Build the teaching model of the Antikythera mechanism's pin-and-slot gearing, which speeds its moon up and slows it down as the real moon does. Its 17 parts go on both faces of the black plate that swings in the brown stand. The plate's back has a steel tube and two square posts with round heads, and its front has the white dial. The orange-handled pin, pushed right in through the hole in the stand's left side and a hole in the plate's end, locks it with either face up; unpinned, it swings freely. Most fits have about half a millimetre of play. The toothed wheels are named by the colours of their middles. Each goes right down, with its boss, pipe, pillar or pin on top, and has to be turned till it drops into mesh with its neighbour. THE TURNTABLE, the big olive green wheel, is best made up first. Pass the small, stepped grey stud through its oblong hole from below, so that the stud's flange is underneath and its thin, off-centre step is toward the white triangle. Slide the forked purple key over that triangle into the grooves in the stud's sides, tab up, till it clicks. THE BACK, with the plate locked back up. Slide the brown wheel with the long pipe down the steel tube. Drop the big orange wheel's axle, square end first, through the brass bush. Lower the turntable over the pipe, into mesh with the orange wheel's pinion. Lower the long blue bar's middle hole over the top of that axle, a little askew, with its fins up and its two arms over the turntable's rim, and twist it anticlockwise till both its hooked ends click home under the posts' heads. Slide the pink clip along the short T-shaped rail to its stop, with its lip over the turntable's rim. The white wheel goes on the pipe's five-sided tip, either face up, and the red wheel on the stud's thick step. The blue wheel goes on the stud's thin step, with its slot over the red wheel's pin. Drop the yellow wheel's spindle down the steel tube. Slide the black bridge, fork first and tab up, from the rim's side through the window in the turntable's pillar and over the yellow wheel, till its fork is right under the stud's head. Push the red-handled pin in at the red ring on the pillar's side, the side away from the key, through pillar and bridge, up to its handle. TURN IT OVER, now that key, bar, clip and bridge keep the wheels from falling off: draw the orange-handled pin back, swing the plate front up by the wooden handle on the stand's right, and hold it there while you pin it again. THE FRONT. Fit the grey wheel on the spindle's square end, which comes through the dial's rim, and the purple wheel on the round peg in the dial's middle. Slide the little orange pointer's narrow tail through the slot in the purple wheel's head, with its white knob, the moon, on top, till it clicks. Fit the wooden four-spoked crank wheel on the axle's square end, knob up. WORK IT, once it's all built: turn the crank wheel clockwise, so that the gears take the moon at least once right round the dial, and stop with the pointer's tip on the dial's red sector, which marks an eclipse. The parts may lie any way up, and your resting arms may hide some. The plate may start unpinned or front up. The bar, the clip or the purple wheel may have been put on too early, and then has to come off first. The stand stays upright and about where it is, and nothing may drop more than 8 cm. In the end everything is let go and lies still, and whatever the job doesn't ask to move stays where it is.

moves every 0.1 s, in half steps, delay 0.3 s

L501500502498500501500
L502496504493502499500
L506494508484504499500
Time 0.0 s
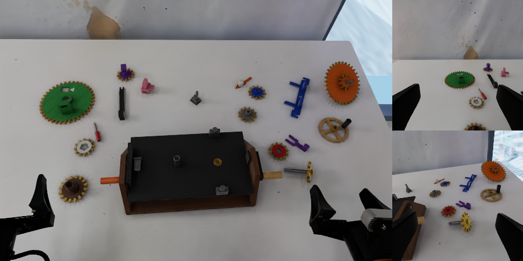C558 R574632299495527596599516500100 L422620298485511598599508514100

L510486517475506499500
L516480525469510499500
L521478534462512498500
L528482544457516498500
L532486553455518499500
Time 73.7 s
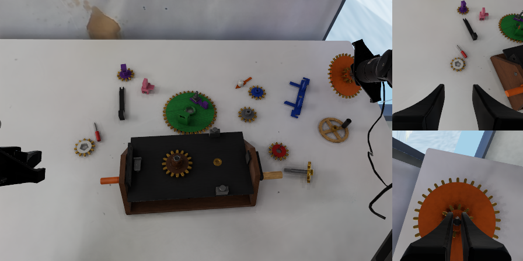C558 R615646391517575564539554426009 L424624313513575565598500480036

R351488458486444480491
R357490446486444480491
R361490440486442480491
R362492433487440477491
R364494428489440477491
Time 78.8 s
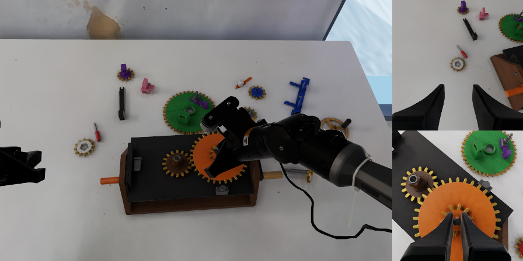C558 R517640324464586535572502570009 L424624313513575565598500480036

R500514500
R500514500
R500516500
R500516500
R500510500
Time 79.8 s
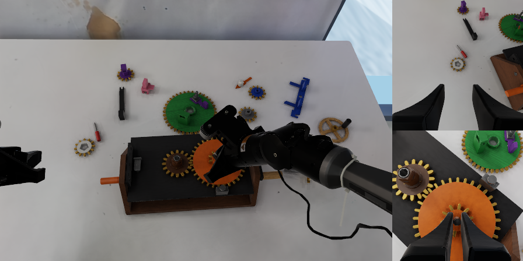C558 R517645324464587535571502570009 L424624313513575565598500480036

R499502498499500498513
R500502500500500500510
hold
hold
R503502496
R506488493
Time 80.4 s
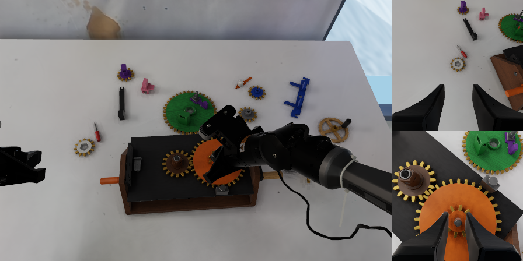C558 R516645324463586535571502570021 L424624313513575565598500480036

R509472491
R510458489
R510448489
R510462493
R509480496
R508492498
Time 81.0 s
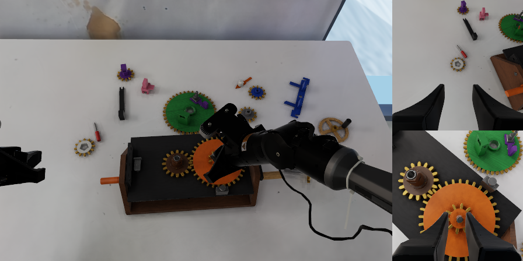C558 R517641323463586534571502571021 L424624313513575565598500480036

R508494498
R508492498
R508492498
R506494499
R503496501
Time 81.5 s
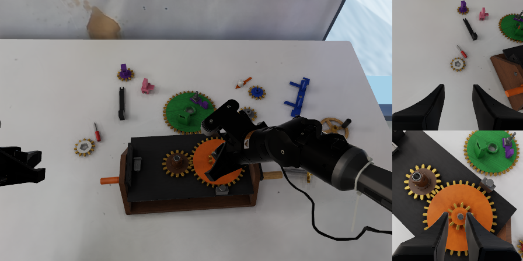C558 R517639322463586534571502571021 L424624313513575565598500480036

hold
hold
hold
hold
hold
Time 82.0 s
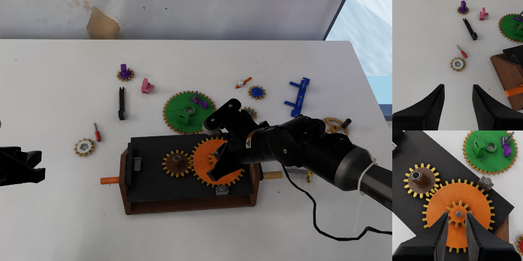C558 R518638322463586534571502571021 L424624313513575565598500480036

R546490509501510502519 L514496538489506496516
R593480518501520502519 L526492574480512494516
R625478516501526502509 L541492600473512495508
R631482506498526505500 L547498608475510499500
R628486494498526505500 L558512603477508502500
R626486486501528506500 L565516600480508505500
R623484475503528507500 L572522592483508506500
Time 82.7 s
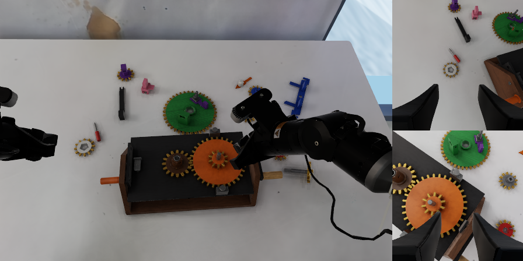C558 R536632327468585542580501559039 L430624326521583552596493473051

R621484467505530506500 L579526587486508507500
R614484455510530506500 L586532579488508508500
R608486448512532506500 L592536572488506508500
R589490449513528505500 L596538563491506509500
R569492454513524505500 L600540557493506508500
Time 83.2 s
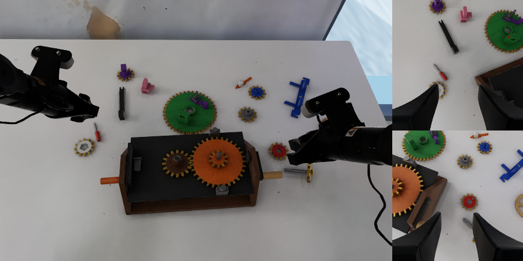C558 R564627323476581553592502539039 L446630345521590539594491468051

R543496464511514504500 L604544546495506509500
R526500475506510504500 L606546541495506509500
R509504487 L609548534498504510500
R499508494 L611548529500504509500
R494508496 L602544520500504509500
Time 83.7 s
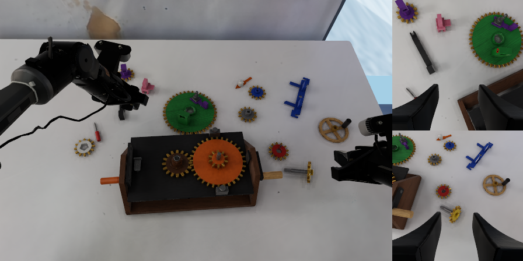C558 R580623314486575565598500521039 L470642357518593531593494464051

R492508497 L591538514502504508500
R492508497 L576530510503504507500
R490508498 L565526507503504505500
R493508499 L548516504
R496504500 L537510503
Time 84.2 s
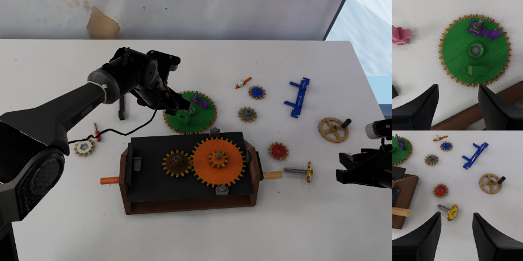C558 R581623314486575565598500521039 L488652360515594530592497461051

L519500502
L508494503
L504492503
L502490504
L502490504
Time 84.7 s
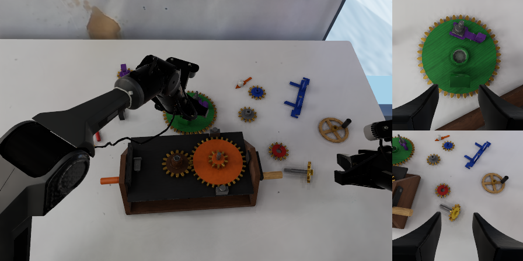C558 R580624314485575565598501521039 L495656360514595529592498461051

L501492502
L503496501
hold
hold
hold
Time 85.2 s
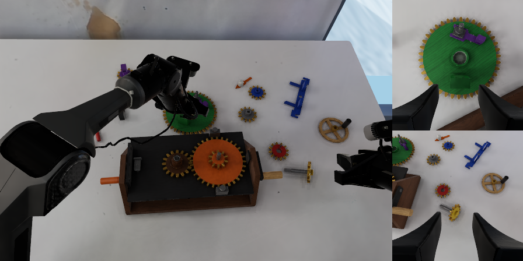C558 R580624314485575565598501521039 L495655361514594530592499460051

hold
L501518502
L504536505501500502500
L507546506
L505548506
L504536505
L503524505
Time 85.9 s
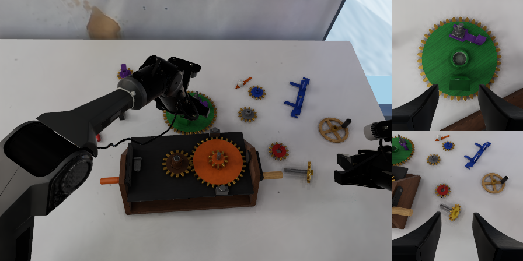C558 R580624314485575565598501521039 L496658361513594530592500460051

L502512504
L501508502
L500506500
L501504502
L500506500500500500468
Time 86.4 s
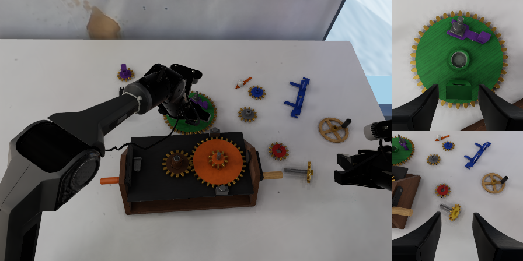C558 R580624314485575565598501521039 L496662362513594530592501460051

L500504500500502500469
L500504500500500500482
L500504500500500500490
L500504500500500500490
L500504500500500500490
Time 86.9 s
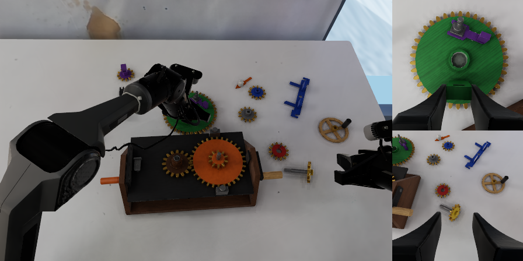C558 R580624314485575565598501521039 L496663362513594530592501460030

L500486500
L500468500
L500452500
L500438500
L503442501
L505448506505502496490
L506454508506502495490
L507458510508502494490
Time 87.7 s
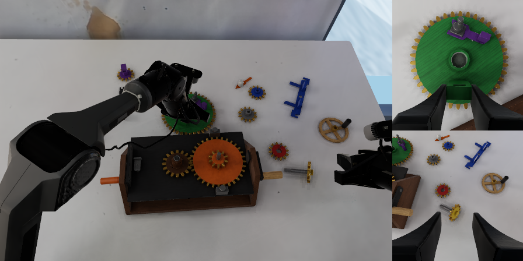C558 R580624314485575565598501521039 L495661361510596527592502460030

L507460510506500495490
L507460510506500495490
L506466508506500495490
L503478505
L501490502
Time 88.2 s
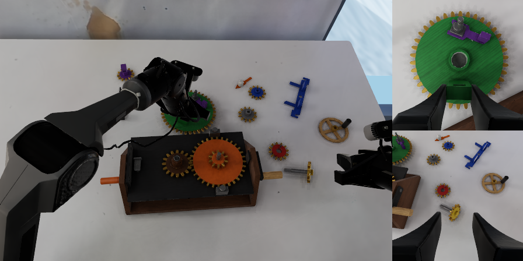C558 R580624314485575565598501521039 L496658361511595529592502460030

hold
hold
hold
L504458485506500495490
L508412470512498492490
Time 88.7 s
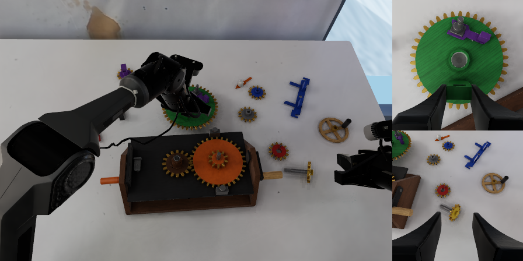C558 R580624314485575565598501521039 L496655362513594530591501460030

L510378460516498488490
L513362454519498484490
L509380449516498488490
L504400447513496490490
L498416435507496492490
L493420424506496493490
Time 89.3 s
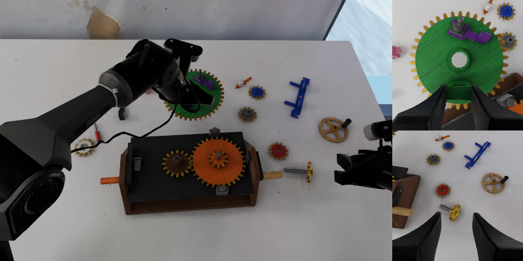C558 R580624314485575565598501521039 L499631355522589541591496460030

L487430407504494494490
L482440393501494493490
L479468395496492497490
L478494402494492501490
L477526414488492508490
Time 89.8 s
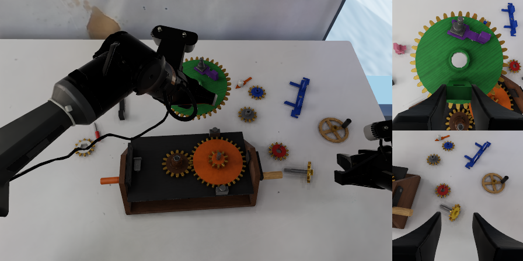C558 R580624314485575565598501521039 L498613338527584546592491462030

L476550423484492512490
L478570435482492518490
L481580445482494522490
L481586456483494524490
L482590462483494524490
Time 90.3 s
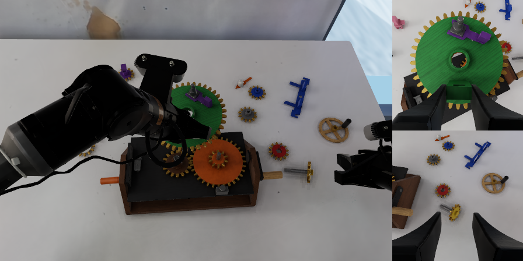C558 R580624314485575565598501521039 L494617318522589539594491467030

L486582476487496519490
L490574487492498515490
L494554496497498508490
L497540504501500506490
L497526504
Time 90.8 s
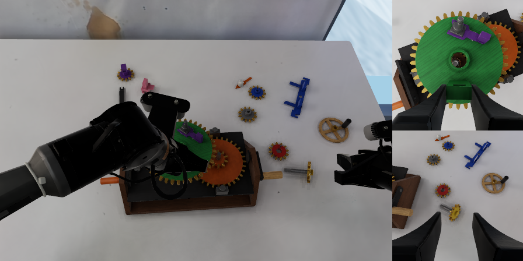C558 R580624314485575565598501521039 L491630311512595530595498470030

L497518504
L497514504
L496514502
L496514502
L496514502
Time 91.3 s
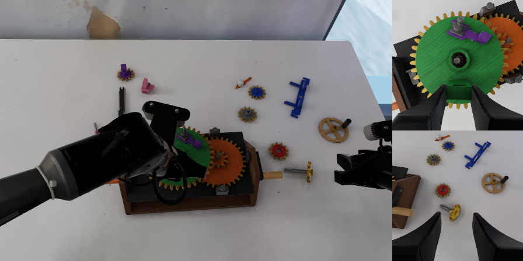C558 R580624314485575565598501521039 L491633311512594531595498470030

L498512501
L498508501
L500504500
hold
hold
hold
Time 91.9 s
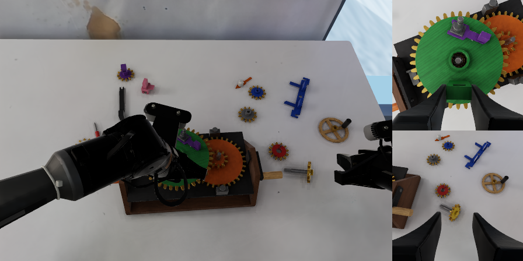C558 R580624314485575565598501521039 L491635312509595531595500470030

L496506500
L494510501
L494512501
L496510502
L497510504
L496512502
L496510502
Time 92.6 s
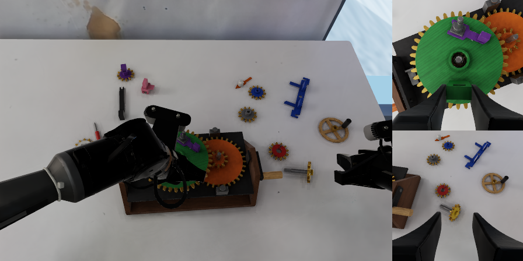C558 R580624314485575565598501521039 L491637311509595531595501469030

L496506502
hold
hold
hold
L498508501
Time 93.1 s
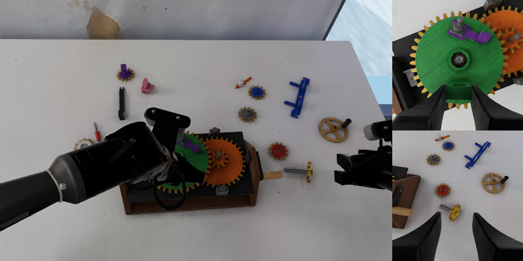C558 R580624314485575565598501521039 L490638311510595531595501469030

L500514500
L501514502
L501516502
L499516503
L501516502
L501510502
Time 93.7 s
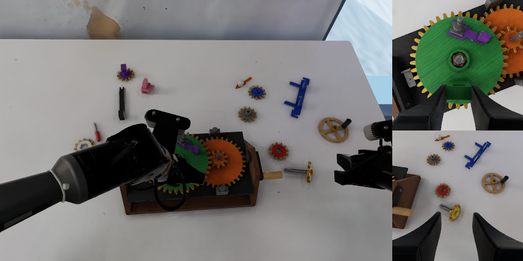C558 R580624314485575565598501521039 L491640312510595531595500469030

L501504502
hold
hold
L498502501500500500514
L498502501500500500512
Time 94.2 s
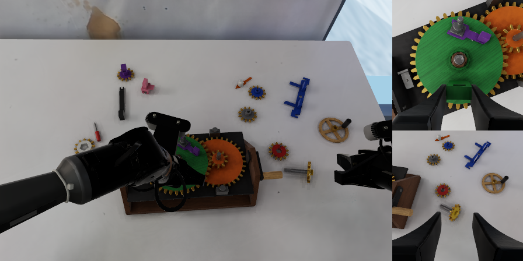C558 R580624314485575565598501521039 L491642312510595531595500469030

L497502499501500502508
L496504495
L496504495
L496504495
L495488494
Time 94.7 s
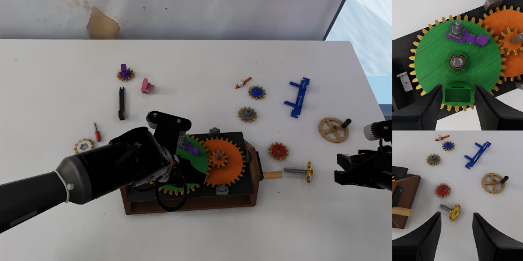C558 R580624314485575565598501521039 L491642313511594532595500469041

L494472492
L498458490
L502444490
L505456491
L506474493
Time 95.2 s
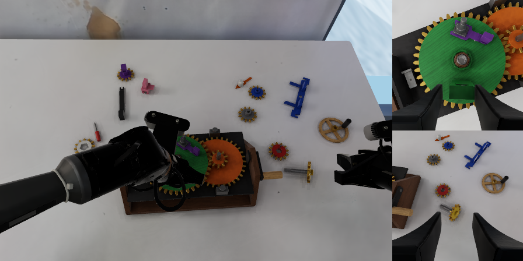C558 R580624314485575565598501521039 L489640312507595531596502471041

L506486495
L506488495
L508488494
L508488494
L507490497
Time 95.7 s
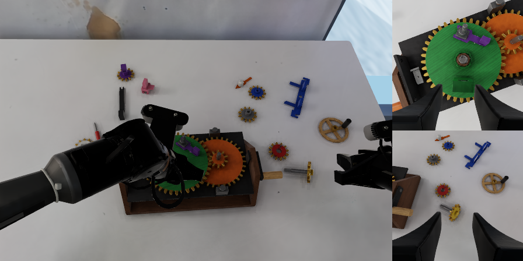C558 R580624314485575565598501521039 L489636312507594532596503471041

L504494498
hold
hold
hold
hold
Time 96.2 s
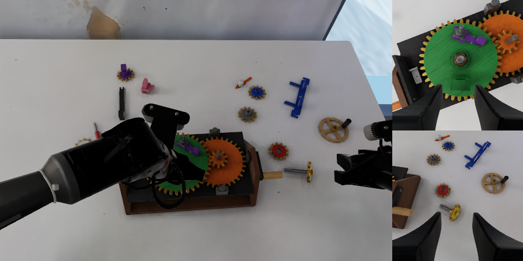C558 R580624314485575565598501521039 L490634311509594532595501470041

R516506525490510502489 L455496513496500497500
R532512549480520505489 L408492526493498494500
R548516573475530503494 L375492531494498492500
R556518586478536500500 L370496529496498491500
R553522597480536496500 L381496519501498488500
R548526601484534494500 L391494514505500487500
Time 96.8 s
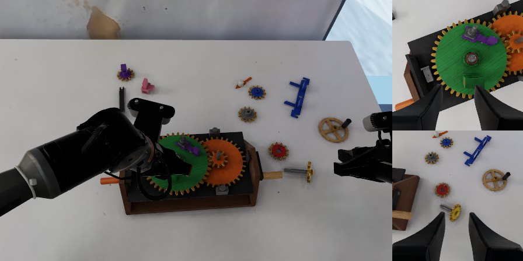C558 R582626319487580558599507514029 L478632314511595529596498471041

R538530608488532494500 L400492508509498487500
R531534612492532493500 L404492503512498488500
R521540614496530491500 L411490500517496490500
R514542617500528491500 L414490497521496492500
R502548616505524491500 L419488497524496495500
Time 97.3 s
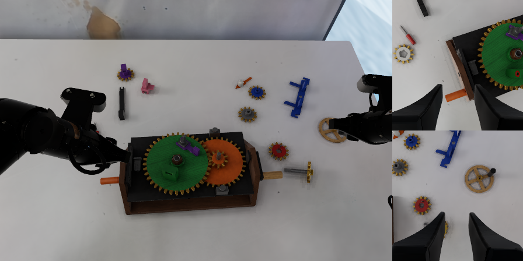C558 R590634339499589545599507490029 L455630316519593531596490473041

R493550616507522492500 L420488496528494498500
R486546602510518493500 L420488494531492501500
R483540590510514493500 L416486491533490504500
R478538584511512495500 L425488491532490507500
R474538581512510497500 L434488492529490510500
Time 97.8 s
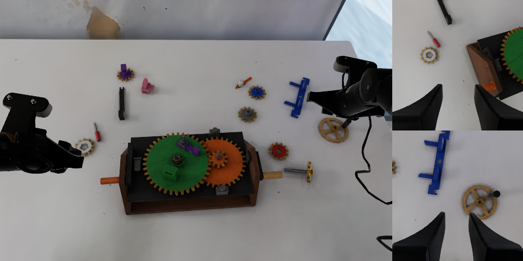C558 R588648361511590541596501472029 L436626314521585549596491475041

R473536575512508497500 L451492495522492509500
R473534568512508497500 L463496497516492506500
R480522556512504497500 L479500499510494502500
R486514544510502498500 L489504501504496500500
R494502529508500498500 L492506502
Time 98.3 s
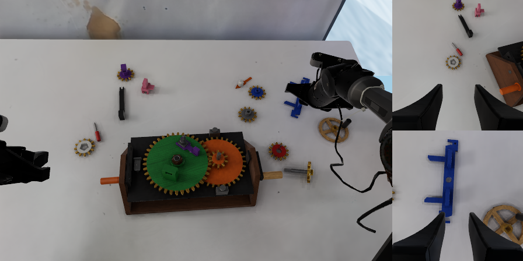C558 R583657373516589543594500465029 L426623312514576563598500478041

R499494521508500498500 L494506501
R501490515508498498500 L494506501
R501488515508498498500 L494506501
R500490513505496497500 L495506503
R500490513505498497500 L496504502
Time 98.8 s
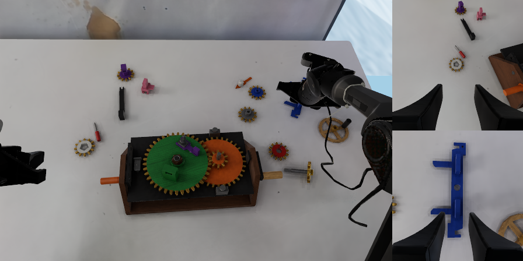C558 R581660377517588544593501462029 L425623312514575565598501478041

R499490512
R500494509
R500498504
hold
hold
